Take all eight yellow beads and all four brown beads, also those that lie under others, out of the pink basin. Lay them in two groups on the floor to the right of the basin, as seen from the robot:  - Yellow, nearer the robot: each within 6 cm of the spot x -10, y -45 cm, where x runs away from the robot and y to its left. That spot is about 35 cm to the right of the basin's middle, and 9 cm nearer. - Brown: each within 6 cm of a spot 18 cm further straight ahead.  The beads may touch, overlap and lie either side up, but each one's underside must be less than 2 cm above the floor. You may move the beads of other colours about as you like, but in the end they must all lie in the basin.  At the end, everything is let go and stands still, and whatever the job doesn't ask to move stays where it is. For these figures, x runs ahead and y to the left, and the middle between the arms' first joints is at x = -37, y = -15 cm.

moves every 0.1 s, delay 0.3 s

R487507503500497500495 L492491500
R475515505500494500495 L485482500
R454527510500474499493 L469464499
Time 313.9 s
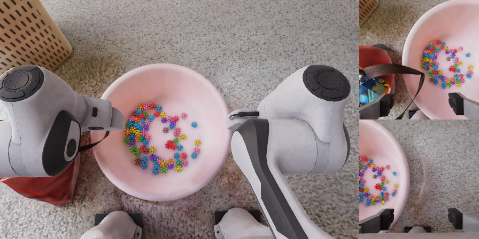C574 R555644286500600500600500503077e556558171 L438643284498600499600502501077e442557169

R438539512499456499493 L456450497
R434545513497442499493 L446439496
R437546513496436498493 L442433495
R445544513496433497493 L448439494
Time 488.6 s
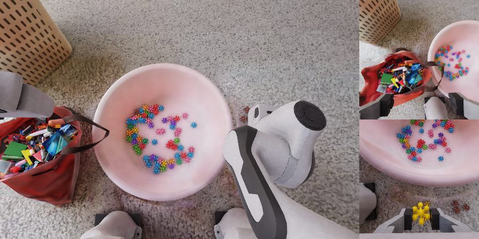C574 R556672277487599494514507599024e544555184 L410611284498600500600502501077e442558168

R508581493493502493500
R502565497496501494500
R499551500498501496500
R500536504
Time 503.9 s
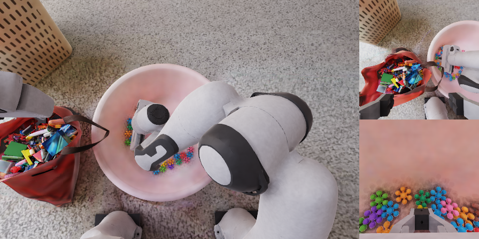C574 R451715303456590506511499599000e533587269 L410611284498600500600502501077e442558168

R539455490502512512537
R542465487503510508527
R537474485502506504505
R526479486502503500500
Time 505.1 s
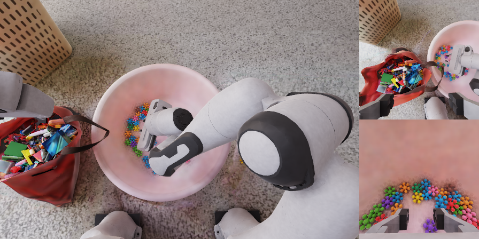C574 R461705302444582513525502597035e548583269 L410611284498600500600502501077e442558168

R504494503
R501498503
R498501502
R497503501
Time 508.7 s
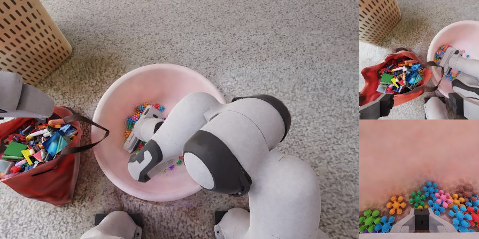C574 R450715303450582526546500589000e526590268 L410611284498600500600502501077e442558168

R509500496
R513500493
R521500490
R528500486
R534500484
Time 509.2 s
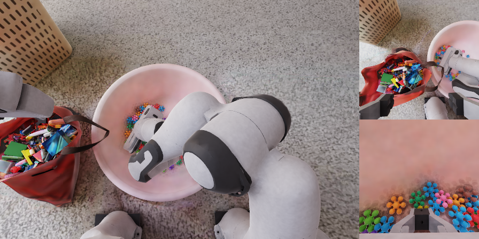C574 R450715303449582526545500589000e526590268 L410611284498600500600502501077e442558168

R537500481
R533499482497500499500
R530499482496500498500
R523499485496500498500
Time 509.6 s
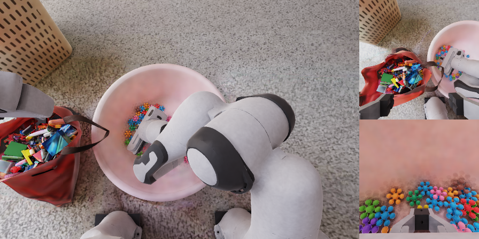C574 R455715303449581528545498589000e528590269 L410611284498600500600502501077e442558168

R518499486496500498500
R515491487497500498500
R514483487497500497500
R513469488489496482500
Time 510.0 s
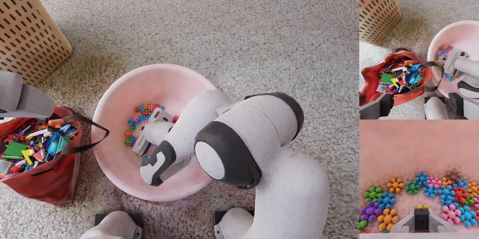C574 R459715301448581528546499589000e531590270 L410611284498600500600502501077e442558168

R511462491484492470500
R509456493484492468500e481424418
R503449496485492464534e468433411
R495448498486493462534
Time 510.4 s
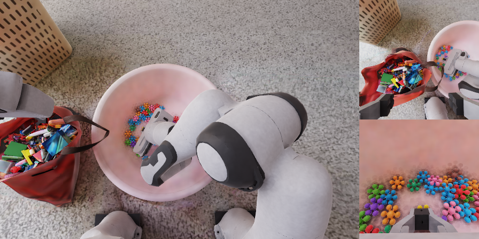C574 R461715300454586521542501591000e530585265 L410611284498600500600502501077e442558168

R491457498489496470520
R488469500492498478500
R495485501495500488500
R503496501497502493500
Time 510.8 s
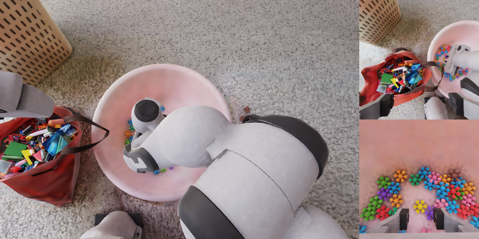C574 R461705301485599505532500595035e523571249 L410611284498600500600502501077e442558168

R507499500498503496500
R506500497498503498500
R503498495498503498500
R501496495498503499500
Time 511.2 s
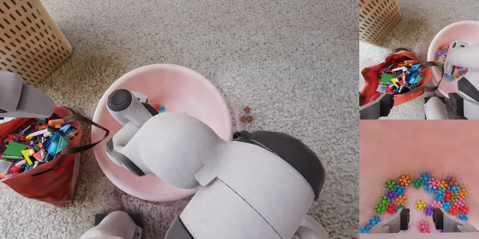C574 R458700302498600501529499596033e519569242 L410611284498600500600502501077e442558168

R500495495
R500495496
R500495496
R501495497
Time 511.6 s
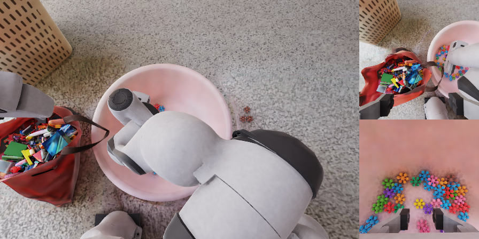C574 R459701302499600500531500595033e519570243 L410611284498600500600502501077e442558168

R501495498
R502496499
R502497499
R503498499
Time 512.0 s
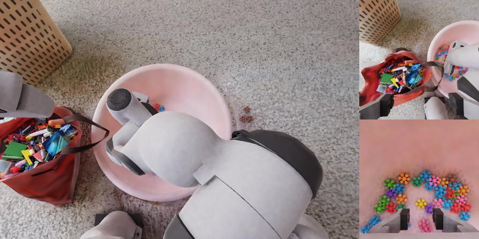C574 R459700301500600500532500595033e519569242 L410611284498600500600502501077e442558168

R503500498
R503500498
R502501498
R502500498
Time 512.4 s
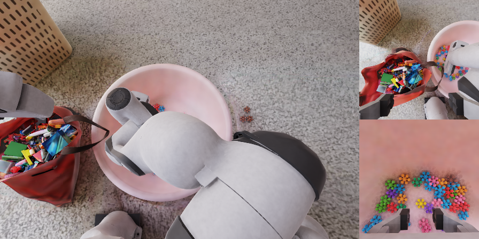C574 R458699301500600500532500595033e520569242 L410611284498600500600502501077e442558168

hold
hold
hold
hold
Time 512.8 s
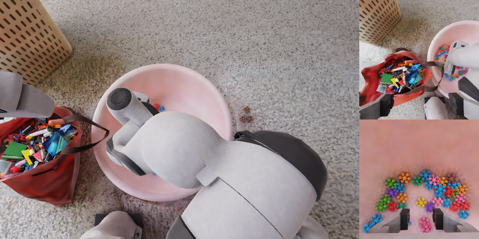C574 R459700301500600499532501595033e520569242 L410611284498600500600502501077e442558168

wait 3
R502505501501491502500
R506509501501482504500
R509514501501468507500
R512518501501458509500
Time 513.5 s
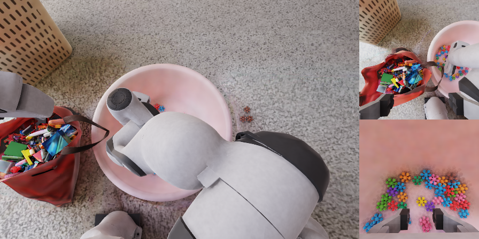C574 R459699301500600499531501595033e520569242 L410611284498600500600502501077e442558168

R511523502500452510500
R509527502499450511500
R502534502499465508500
R495539502499480506500
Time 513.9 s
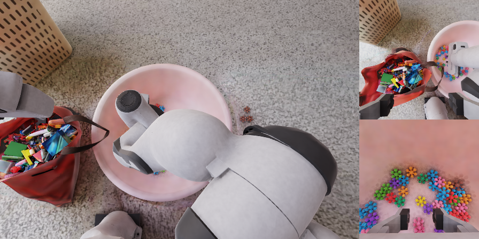C574 R462701300494600500500500600033e524569245 L410611284498600500600502501077e442558168

R491538501499491503500
R488534500499495502500
R488527503499496501500
R488521506500497501500
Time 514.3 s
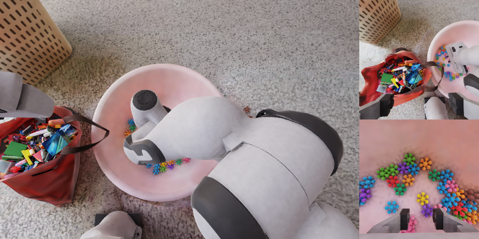C574 R465708300487599496467500594033e528572252 L410611284498600500600502501077e442558168

R489517507
R490515507
R491513507
R491512506
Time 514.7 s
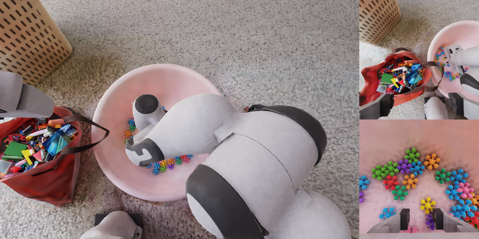C574 R465713299486599494465501594033e527575255 L410611284498600500600502501077e442558168

R491512506
R491512506
R491512506
R493511506
R496509505
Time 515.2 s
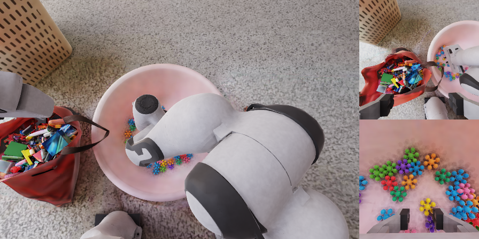C574 R464714299486599494465501594033e526576256 L410611284498600500600502501077e442558168

R499506504
R500501503
R501498501
R501497499500500499505
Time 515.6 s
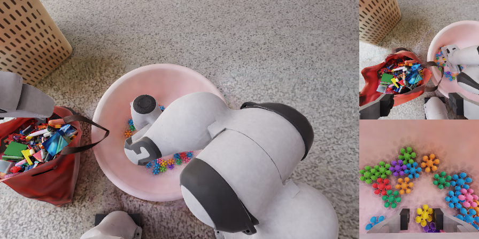C574 R462717300485599494463500593033e525578258 L410611284498600500600502501077e442558168

R502498498500500499505
R501498498
R501497498
R501497499
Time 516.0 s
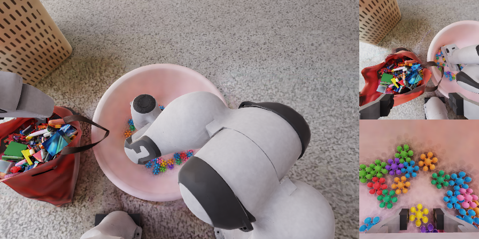C574 R462717301486599494463500593035e524579258 L410611284498600500600502501077e442558168

R501497499
R501497499
R501497499
R501497499500500500495
R501498499500501500495
R502498499500501500493
R502498499500501500493
R502492499500501500493
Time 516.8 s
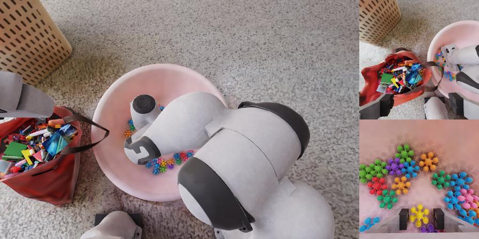C574 R462717301486599495463500593027e524579258 L410611284498600500600502501077e442558168

R503486499499501500493
R508470499500501499495
R512456498500501499495
R534445492502509498506
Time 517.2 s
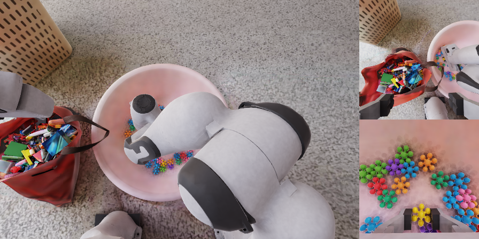C574 R462717301486599495462500593024e524578257 L410611284498600500600502501077e442558168

R555439484503518496500
R575441477503536495500
R586445471504550494500
R587451469503561495500
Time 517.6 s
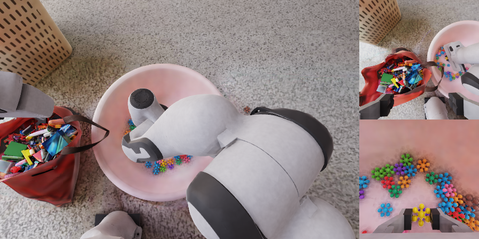C574 R465706302488599497465499594024e528571251 L410611284498600500600502501077e442558168

R583455468502565496500
R577458468500567497500
R574459470499567498500
R577458471498565500500
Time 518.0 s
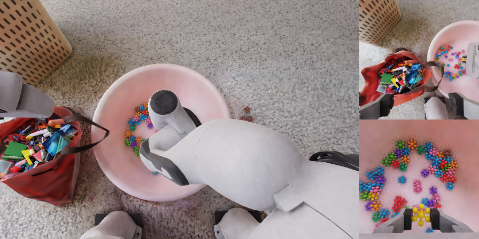C574 R488690298495600504515496599024e539558232 L410611284498600500600502501077e442558168

R581456473497564501500
R573461476497551502500
R561467479498539504500
R536479485500523504500
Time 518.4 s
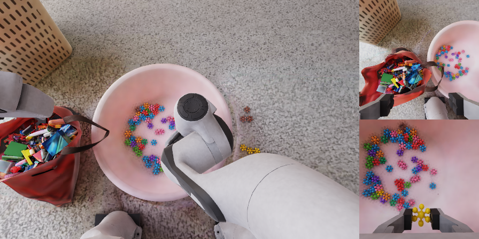C574 R511678291502600503574497567024e550551211 L410611284498600500600502501077e442558168

R517490490501512503500
R505499494500506502500
R500503497500503502500
R499503498499502502500
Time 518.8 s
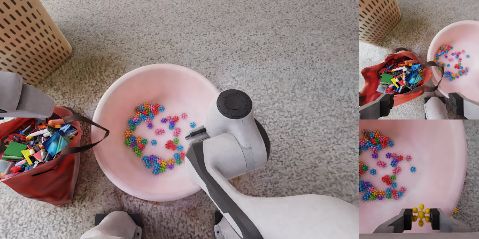C574 R528668286502600500594498534024e558552193 L410611284498600500600502501077e442558168

R499503499
R499502500
R500502501
R501502501
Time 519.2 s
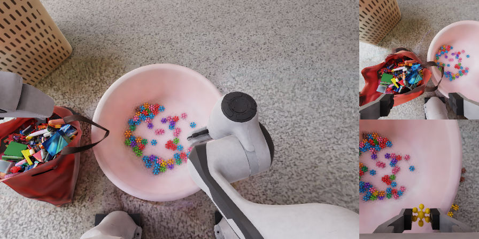C574 R529668285501600500595499531024e559552190 L410611284498600500600502501077e442558168

R501501501
R501501502
R500501502
hold
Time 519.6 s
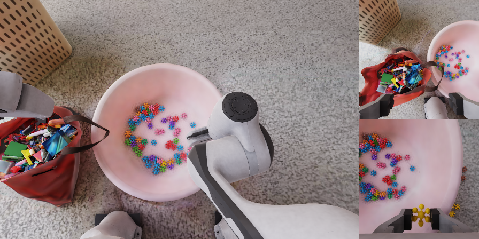C574 R529668285500600500595500530024e558552190 L410611284498600500600502501077e442558168

hold
hold
hold
hold
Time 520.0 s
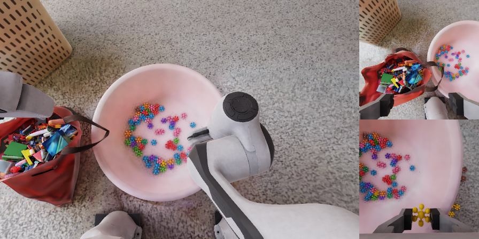C574 R529668285500600500595500531024e558552190 L410611284498600500600502501077e442558168

hold
R515497497
R531493494
R558485491499507500500
R580477488497514499500
R595471491496523498500
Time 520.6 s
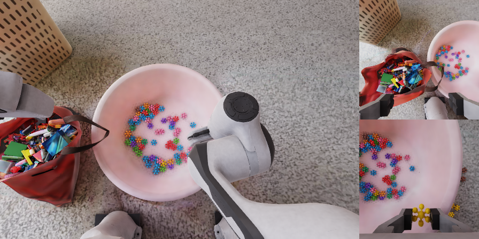C574 R530668285500600500595500531024e558552190 L410611284498600500600502501077e442558168

R599469495495529498500
R587495495494532498500
R575522495493533498500
R552556490492527498500
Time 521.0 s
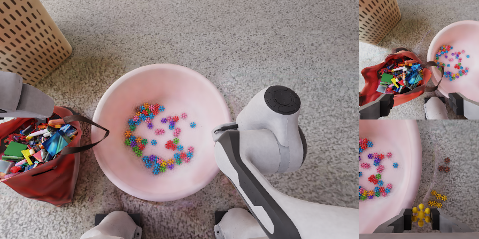C574 R552665285498600496599502515024e558553186 L410611284498600500600502501077e442558168

R534581487492521497500
R517598483493512497500
R508604480494507497500
R503594481495504497500
